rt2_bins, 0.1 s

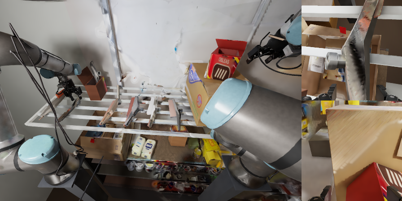R 366 -527 414, 48 -2 -88, 1 100 -2, 88. L 527 630 30, -17 -20 -96, -4 98 -20, 66. Camera -253 2 679, 76 2 -65, 2 -100 -1

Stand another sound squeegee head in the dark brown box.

0 128 128 128 128 128 128 0 128 128 127 128 128 128 62
